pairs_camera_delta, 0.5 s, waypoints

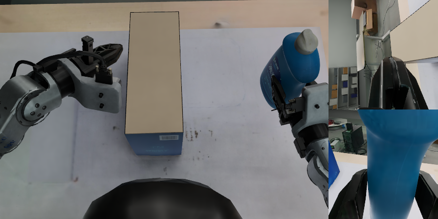R 223 -55 663, -20 -85 48, 98 -20 6, 46. L -77 -96 599, 65 -48 60, -10 72 69, 0. Camera 784, 0 -34 -94

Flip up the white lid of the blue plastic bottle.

R: position x=-14 y=-9 z=-28 rotation rx=-0.3 ry=-1.5 rz=-3.8 grip=-45 | L: position x=-1 y=-5 z=-11 rotation rx=-5.3 ry=+3.5 rz=-2.5
